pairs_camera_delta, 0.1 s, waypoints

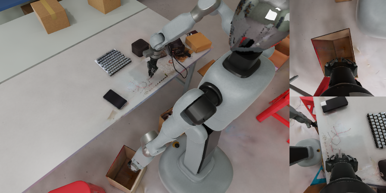R 40 -149 1420, -14 64 76, -53 -69 49, 18. L -110 561 1522, -25 46 85, 73 67 -15, 16. Camera 1105, 0 -57 -82

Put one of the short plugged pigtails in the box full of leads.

R: position x=+0 y=+10 z=+8 rotation rx=-0.3 ry=+0.0 rz=+0.5 grip=-1 | L: position x=+0 y=+0 z=+0 rotation rx=+0.2 ry=+0.1 rz=+0.2 grip=+1
